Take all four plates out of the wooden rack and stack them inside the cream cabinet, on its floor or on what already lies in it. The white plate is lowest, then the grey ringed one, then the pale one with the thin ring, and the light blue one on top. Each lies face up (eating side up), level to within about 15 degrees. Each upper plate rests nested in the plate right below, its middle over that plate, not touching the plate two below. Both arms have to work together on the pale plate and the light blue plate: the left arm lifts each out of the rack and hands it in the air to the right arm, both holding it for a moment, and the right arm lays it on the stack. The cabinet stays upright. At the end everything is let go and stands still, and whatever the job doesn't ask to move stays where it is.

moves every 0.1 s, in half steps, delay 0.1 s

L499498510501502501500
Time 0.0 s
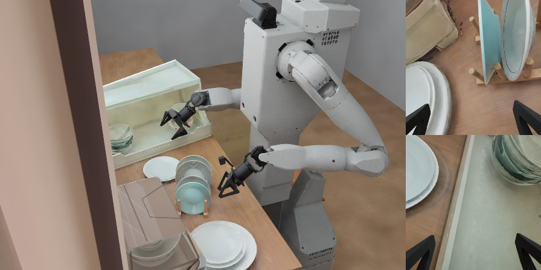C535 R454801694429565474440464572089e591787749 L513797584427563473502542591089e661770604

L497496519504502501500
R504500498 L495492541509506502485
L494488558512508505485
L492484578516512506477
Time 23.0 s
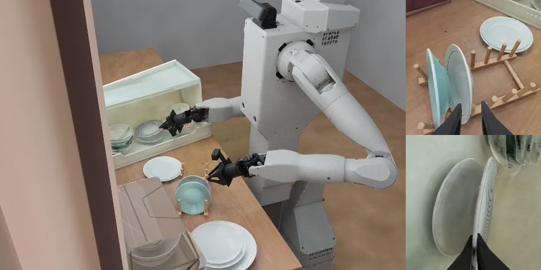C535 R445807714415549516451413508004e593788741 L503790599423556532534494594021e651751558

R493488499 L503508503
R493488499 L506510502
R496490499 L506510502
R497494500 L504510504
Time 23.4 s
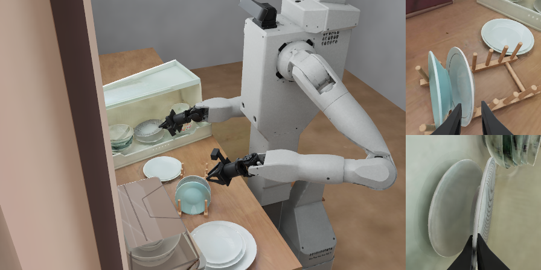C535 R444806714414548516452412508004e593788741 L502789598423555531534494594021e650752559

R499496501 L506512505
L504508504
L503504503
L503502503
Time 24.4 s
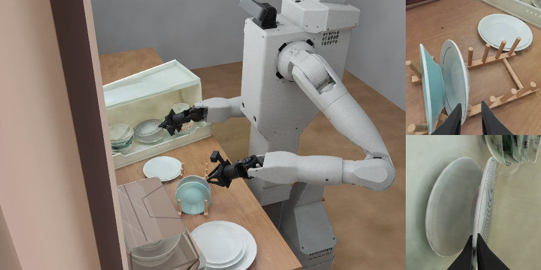C535 R443806715415550519451413510004e592788740 L502794600424557533535491593021e649754560

R499516499498504493514 L462514507
R500508497498502496506 L468508503
R500514500496500486512 L482502500500498503479
R503524500494500473506 L491498498499498501479
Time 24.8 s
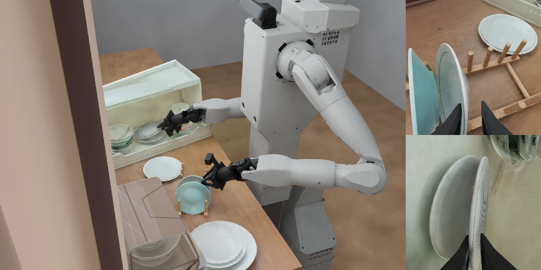C535 R443808715418553520448415512012e590789738 L497797602424556533534491593015e644759562

R503526500492500466509 L497496500500500500492
R500522497494498465506
R511512496494498473500 L497484500500500503500
R522502493496500480500e495502493 L493468499
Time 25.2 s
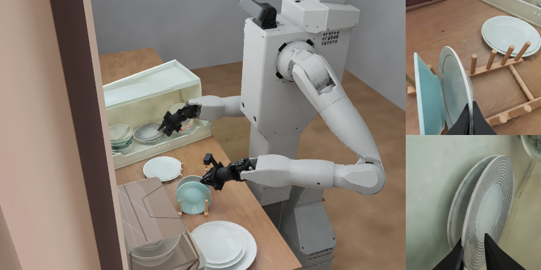C535 R444812715433572517430430517022e584791738 L496797601423555532534492594004e644760562

R535500491496500483500e511498491 L497450503501502508497
R542506489495498482500 L498432509501504517497
R538498488496498486500 L496418520499510526497
R533490489499500489500 L499418528496514529497
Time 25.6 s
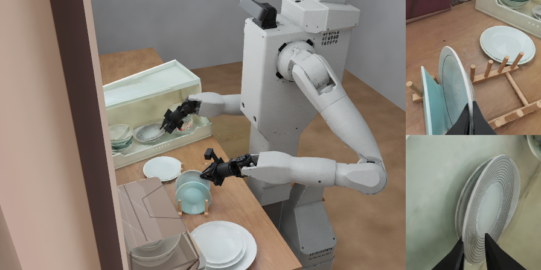C535 R448810714438577516426436519022e583791737 L495789602421551534535494593004e645759561

R526476486498496493500 L490424539489522536497
R522466482497492495500 L481430545484526542497
R524452473500482494500 L468448554480532544497e464510484
R528446463500474494500 L458460559477534544497e446524489
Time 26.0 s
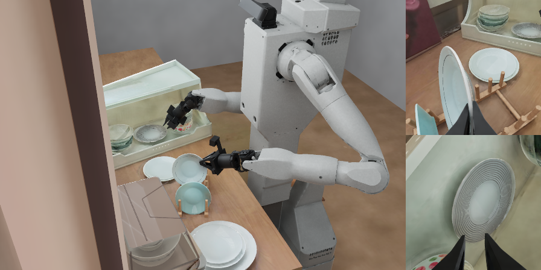C535 R452802711439578513424438517022e583791738 L494778611417536544550511586004e644756558

R533444454500462494500 L449470554476534543497
R522472472500474494500 L462472531483520528497
R522474469502470494500 L461472532482524529497
R530468454501456493505 L461478541481530534497
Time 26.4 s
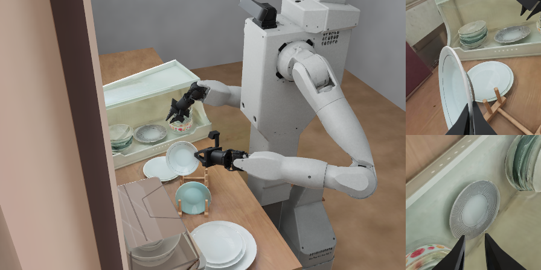C535 R457791704439579500421439499022e580790746 L488776621422525557562536569004e633760556

R525474463500466494505 L470486537485528526497
R521470470501468496500 L464482532486526528497
R530472451502456491500 L463486536479536535497
R537456431504444493500 L460496548475544537497
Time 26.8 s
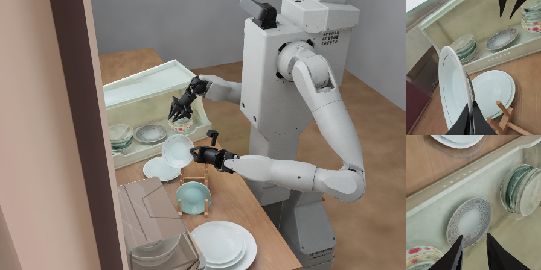C535 R462783694444580481423441477026e574790752 L484779631434523572569556545004e622764556

R531452432505446497500 L457492545478544537497
R531460426507446495500e407494538 L457490542478544537497
R531466420508448497500e394492535 L461488535483536531497
R525468423511448499500 L465486530487528526497
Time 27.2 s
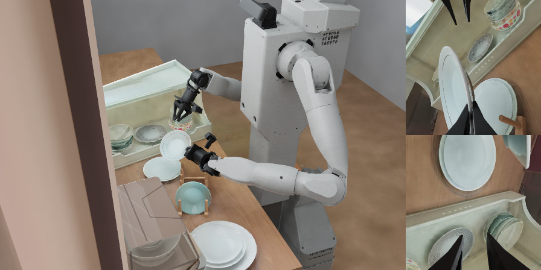C535 R468775679454581465434442452026e562790756 L480783639452524585567573517004e609768556

R516474437511458499500 L476484521494520519497
R516480442508466497500e404486509 L484484515497514513497
R511492464508476497500e418478526 L489482506501506508497
R505500486510484498500 L490482502502500507497
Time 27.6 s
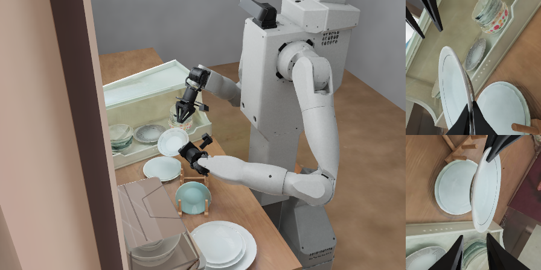C535 R473768665465582456451443433026e545788758 L477784643461526589561579503004e601770558

R496504502507496498500 L493482502
R506512500504498496500e488494511 L496482502
R509516502504498496500e494494513 L496482502
R504514504504498496500 L496482502
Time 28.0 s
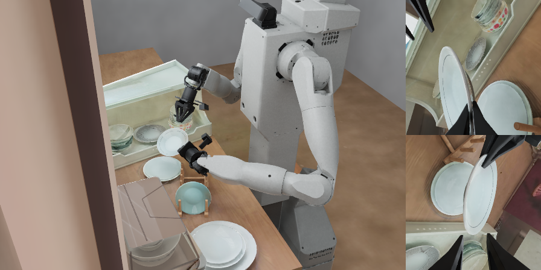C535 R472766664466583456455444430026e538786760 L476784643461526588560580503004e600770558

R503512505 L499484501
R503512505 L499490501
R502510504 L499494501
R501506501
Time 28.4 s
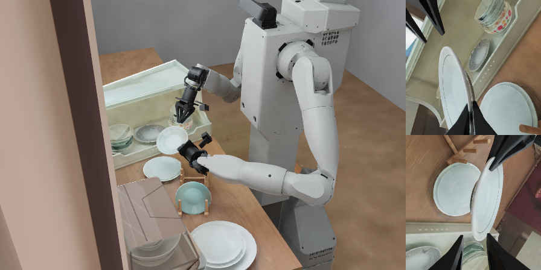C535 R472767664466584457455445430026e537785761 L476782643461524589559581504004e600770558

R501504501
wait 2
R501508496501506501500
R501516490503512503500
R500530484503514503500e495494512
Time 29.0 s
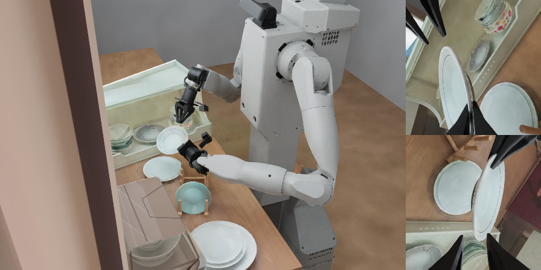C535 R471769664463584460453446430026e537785762 L476782643461524589559581504004e600770558

R500536479500514503500e492492515
R488534487502510504500
R478528491
R484522488
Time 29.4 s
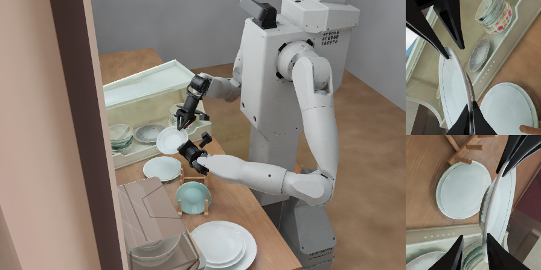C535 R471776661461584463448447433026e537785763 L476782643461524589559581504004e600770558

R491520489e482490514
R495508493500500500475e481490515
R494500500501500501475
R492496506501502501488
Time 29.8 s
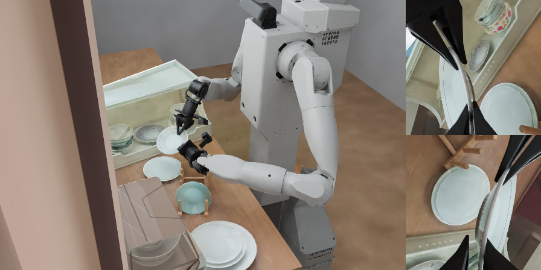C535 R471779658461584461449446433009e536784764 L476782643461524589559581504004e600770558

R495500506 L498500496
R495500506 L500502497
R495500506
R496500504
R496500504
R496500504 L500500497500500500523
R496500504 L501500499500500500523
L506500490499502499518
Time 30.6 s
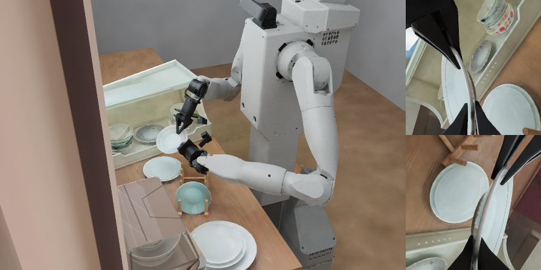C535 R469779660461585465447448433004e535784764 L475779643459522589558581507024e600770558

R506496490e484490515 L516508488
R506494490e480488517 L522504469498500496500
R501492496 L526502456498496496500
R492496506498504506497 L533504441501488490500
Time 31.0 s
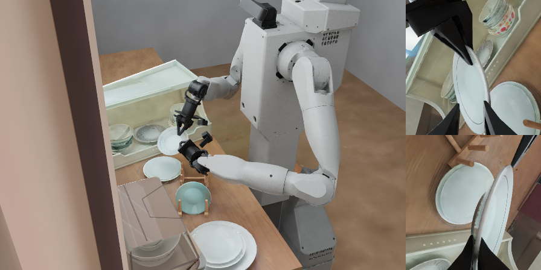C535 R470780660462585464447448433004e534783766 L477778639460522589558581506025e602768555

R496506510495508506497 L546516436502482483500
R498522533492520509497e534488549 L553522437506472476500
R499538550491528510497e556486560 L552526442508466473500
R502534540498518506497 L541528469504478480500
